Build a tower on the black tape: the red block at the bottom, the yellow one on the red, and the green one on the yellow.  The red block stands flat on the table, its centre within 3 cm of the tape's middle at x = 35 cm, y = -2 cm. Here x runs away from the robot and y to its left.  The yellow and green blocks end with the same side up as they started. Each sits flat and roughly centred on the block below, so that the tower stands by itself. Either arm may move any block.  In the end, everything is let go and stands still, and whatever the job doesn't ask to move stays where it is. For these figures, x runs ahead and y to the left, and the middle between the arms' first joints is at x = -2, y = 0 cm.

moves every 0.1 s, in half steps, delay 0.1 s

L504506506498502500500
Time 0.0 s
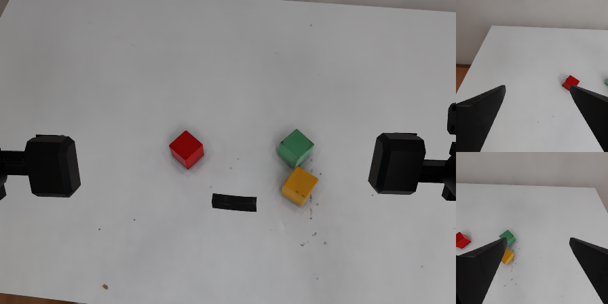C564 R563598305502566575600501496086 L438598306502566575600500497087

L520522523492512505500
L541542543484522507500
L560562558477534510500
L577582567471540510500
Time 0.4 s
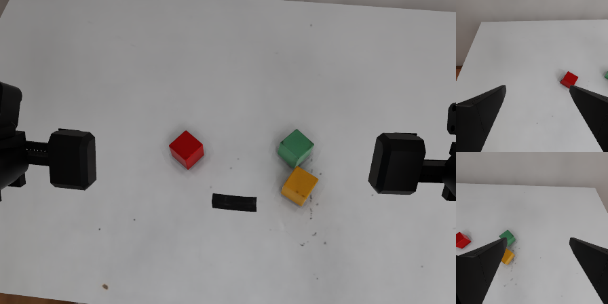C564 R563598305502566575600501496086 L444604312507572569599503487086

L589600566469546512500
L597614559469548512500
L596620547471548510500
L593618535473546508500
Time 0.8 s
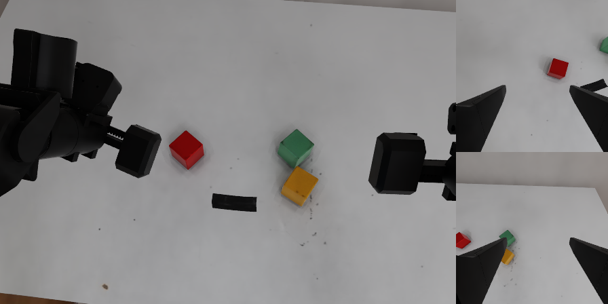C564 R563598305502566575600501496086 L461626324520586547590503456086

L580606520476538506500
L561582512482530505500
L538550505490518503500
L516522503496508500500
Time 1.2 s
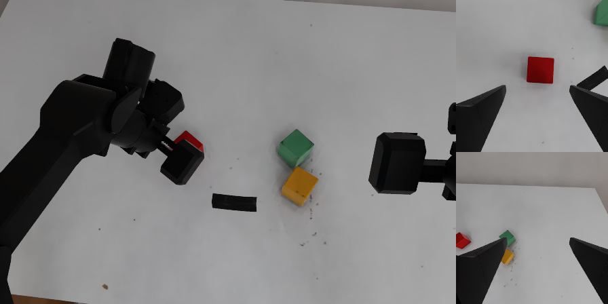C564 R563598305502566575600501496086 L476645327526593528576498435086

L502504502
hold
hold
hold
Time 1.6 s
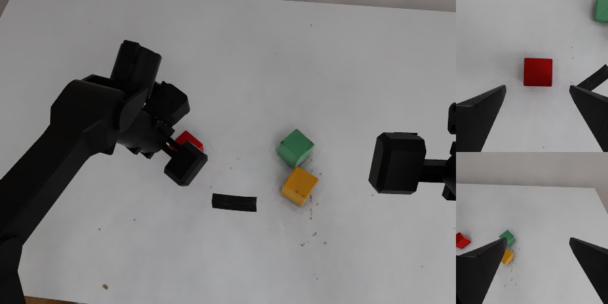C564 R563598305502566575600501496086 L477647327526593526575498434086

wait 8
L504510504
L509518509
L511524511
L511526511500502500500
L511526513500504500500
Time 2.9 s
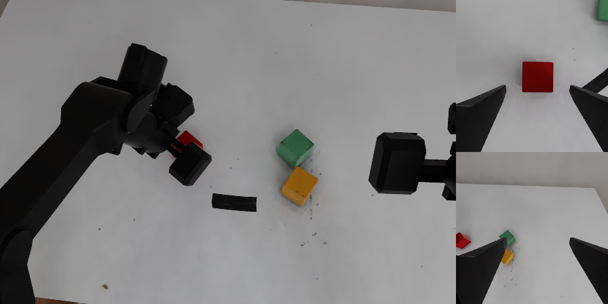C564 R563598305502566575600501496086 L479650329527593526575498433086

L511526513
L511524513500502500483
L511524511500502500483
L511524511500502500494
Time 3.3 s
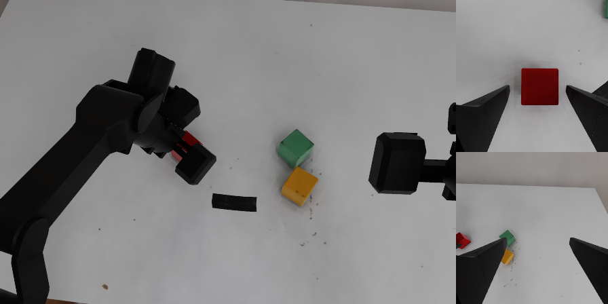C564 R563598305502566575600501496086 L481655331527593526573497432068

L509524509500500500508
L506516506
L502508502500500500460
L498504500500500502460
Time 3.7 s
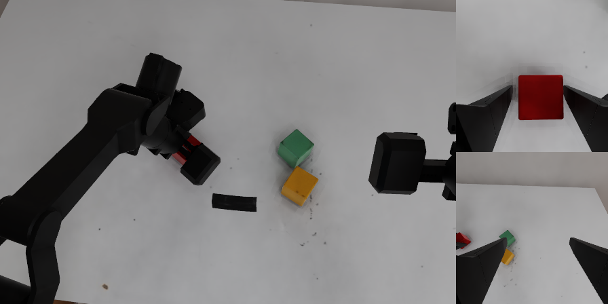C564 R563598305502566575600501496086 L482659333527593526573498432060

L500502498500500502460
L500502500498500500460
L500502498498500500460
L500500500500500500460
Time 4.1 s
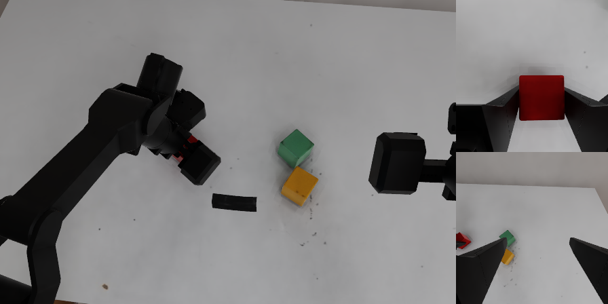C564 R563598305502566575600501496086 L482659333527593526573498432044

L506486494500496500490
L513468485500492500490
L522460474500486500490
L528460470500480500490
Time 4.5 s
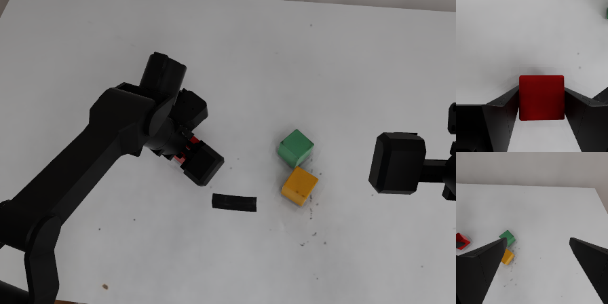C564 R563598305502566575600501496086 L484655331526593526575498434044

L518478479500486500490
L506492494
L496500502
hold
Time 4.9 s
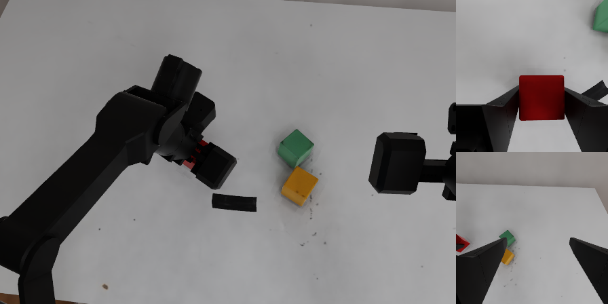C564 R563598305502566575600501496086 L487652327523593528580499440044

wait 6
L502502498
L510502493498494500490
L517504485496486500490
L524506476496478502490
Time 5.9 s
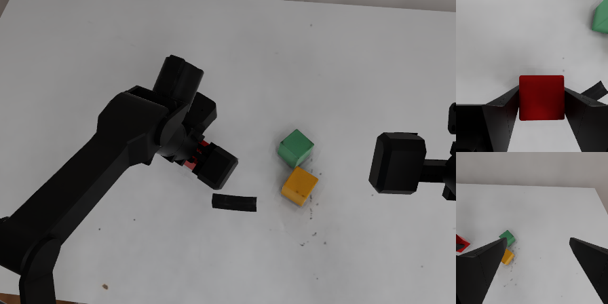C564 R563598305502566575600501496086 L488652326522593528581498442044

L526508472496474502490
L530508468496470502490
L531508464496466502490
L533504461500464502490
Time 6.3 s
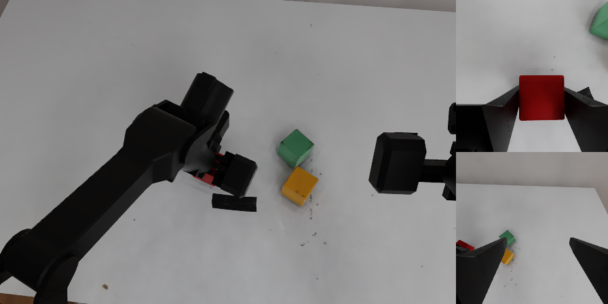C564 R563598305502566575600501496086 L494653321515594529591499458044

L531504462502464502490
L527504462502466500490
L526502466504468500490
L522502468504470500490
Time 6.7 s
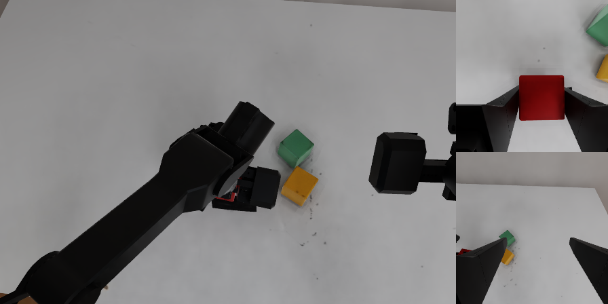C564 R563598305502566575600501496086 L500654313505594533598501481044

L518500475506476500490
L512500479504482500490
L505500488502490500490
hold
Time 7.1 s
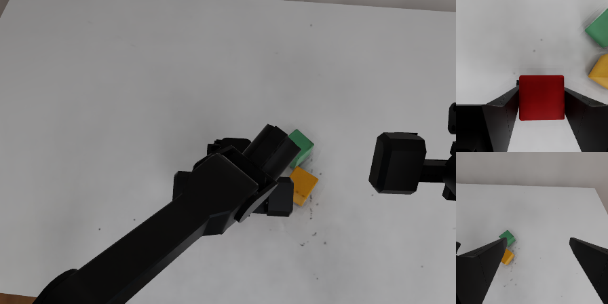C564 R563598305502566575600501496086 L503654308499593537600502496044

hold
hold
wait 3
L502512498
L500522498500502500490
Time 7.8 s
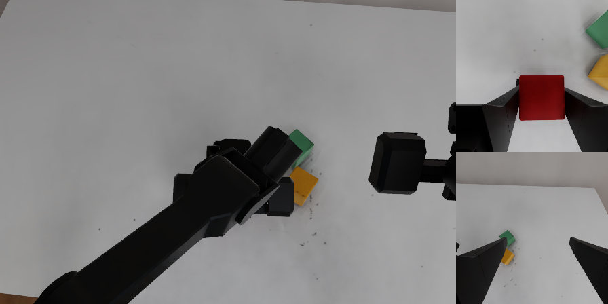C564 R563598305502566575600501496086 L503654308499593537600502497044

L502528498
L502526498
L502514500500500500523
L502506498500500500523
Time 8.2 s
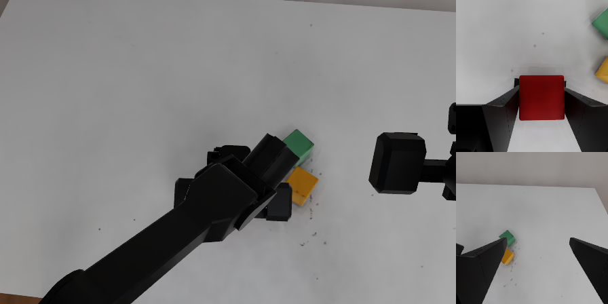C564 R563598305502566575600501496086 L503658307499593538600502496044

L500502500500500500522
hold
hold
hold
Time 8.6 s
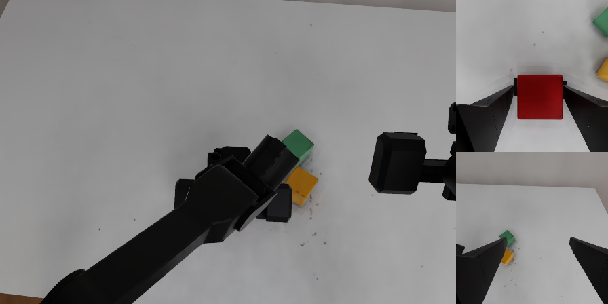C564 R563598305502566575600501496086 L503659307499593537600502496065

hold
hold
L501466486500500500521
L498434470500500500521
L470416470502500498509
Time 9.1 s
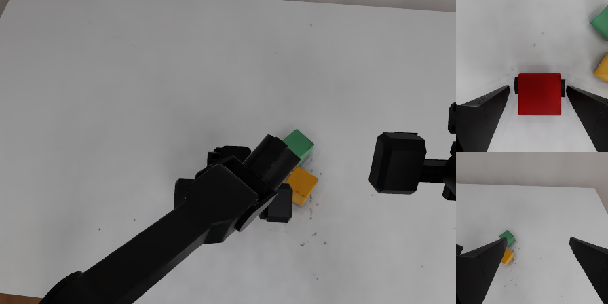C564 R563598305502566575600501496086 L503655306499593537600502496082

L438418476
L415428486
L407434489
L403438491
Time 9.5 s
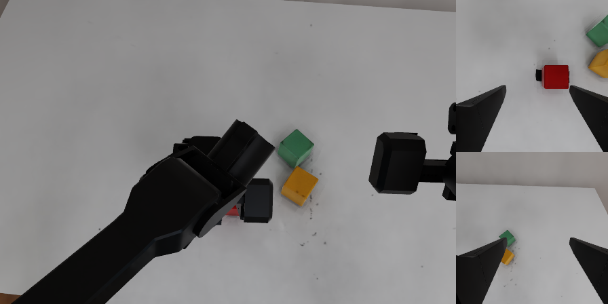C564 R563598305502566575600501496086 L491639302500592538600501497086

L401436493
L403436493
L403436493
L403434493
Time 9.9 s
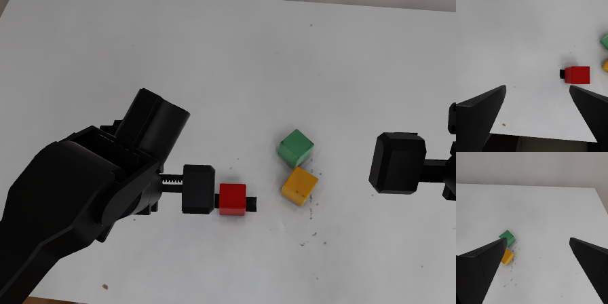C564 R563598305502566575600501496086 L471626301500593538600501497086

L403434493
L407440493
L413444492
L452468496
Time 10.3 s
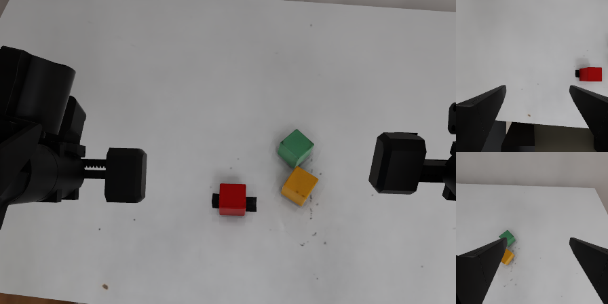C564 R563598305502566575600501496086 L452613300501593537600500497086

L486488499
hold
hold
hold
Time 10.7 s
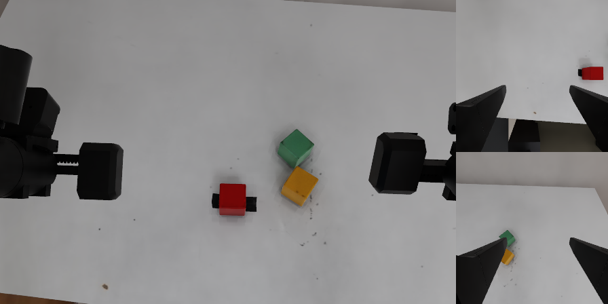C564 R563598305502566575600501496086 L448610300502593538600500496086

hold
R498504502498502502500
R491516509494504506500
R481536515487508511500
R469550520481514513500
R462564523475518516500
R452572524473522516500
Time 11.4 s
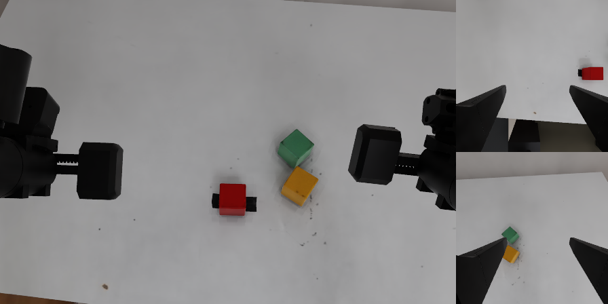C564 R558606308503573568599507488086 L448610300502593538600500496086

R445582522471526514500
R441586516471528510500
R439588511471530508500
R438584505474528504500
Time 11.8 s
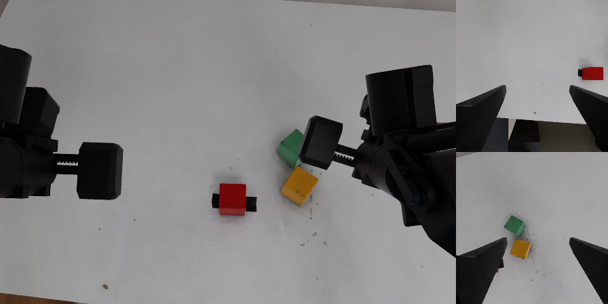C564 R547623312508586551594511468086 L448610300502593538600500496086

R442580500478528500500
R445574494482526495500
R453564491487524493500
R461552491491518493500
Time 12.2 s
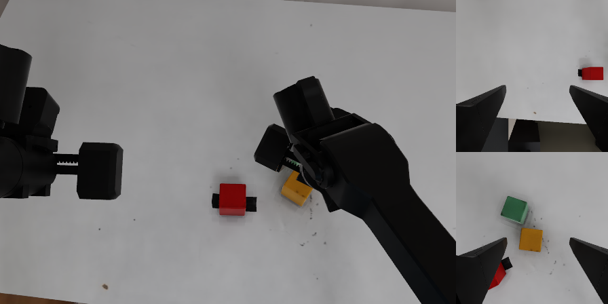C564 R536639311518592536587503450086 L448610300502593538600500496086

R471538494494514494500
R482522495496508496500
R494508498
hold
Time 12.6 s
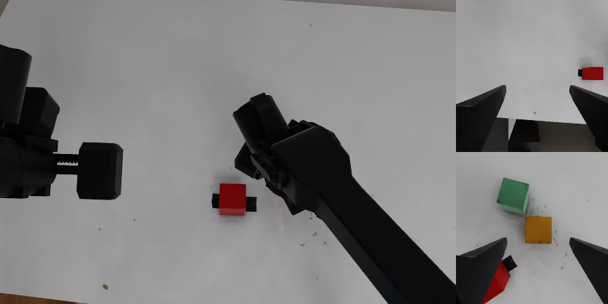C564 R531646309524592530582497443086 L448610300502593538600500496086

hold
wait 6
R502508504
R504518506
R506524506
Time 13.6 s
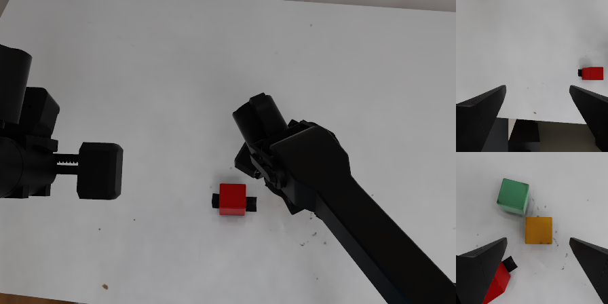C564 R531646310524592531582497443086 L448610300502593538600500496086

R506526506
R506524506
R506526506500502500500
R506524506
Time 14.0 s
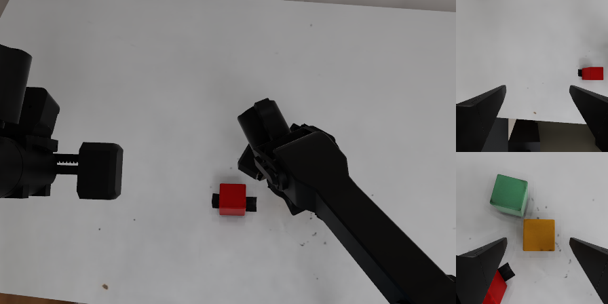C564 R533651311525592531582497443086 L448610300502593538600500496086

R504526506
R506524504498500500483
R506524506500502500483
R504524506500500500495
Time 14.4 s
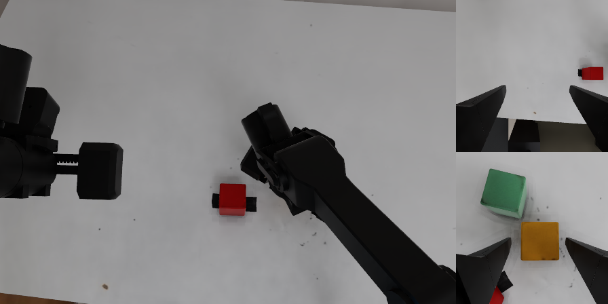C564 R534656312525592530581497442068 L448610300502593538600500496086

R506524506500500500508
R504514504500500500460
R502504500500500500460
R500500498498500500460
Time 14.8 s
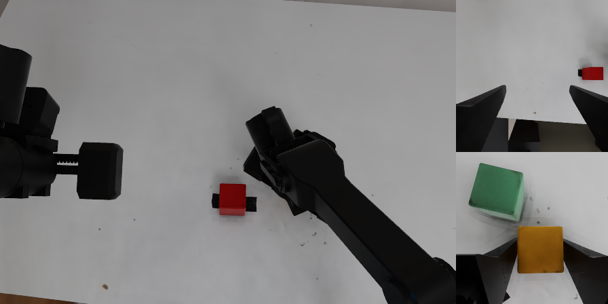C564 R535660313525592530581498441049 L448610300502593538600500496086

R500500500498500500460
R500500500500500500460
R500500500500500500460
R488480495500492500490
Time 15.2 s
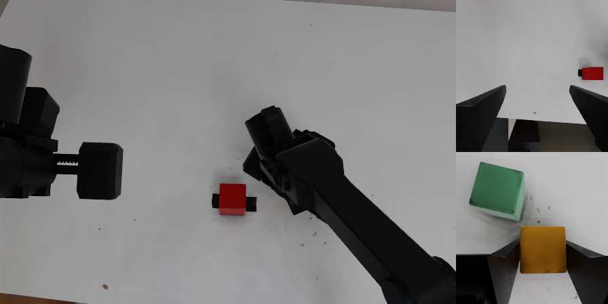C564 R535660313525592530581497441044 L448610300502593538600500496086

R473458492500482500490
R457452487500470500490
R453458485500464500490
R451464484500462500490
